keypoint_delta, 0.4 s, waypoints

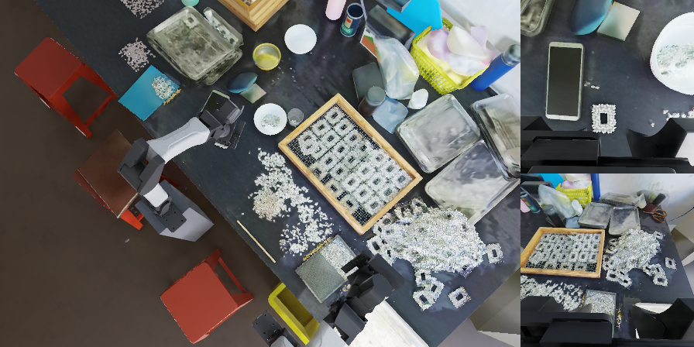R 306 1106 -43, 53 67 52, 70 -1 -71, 74. L -134 1281 404, 11 95 30, 92 1 -39, 74. Camera 1320, 0 98 22, 100 0 0

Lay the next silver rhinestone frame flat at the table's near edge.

R500500500500500500500500500 L500525517500500502499500499
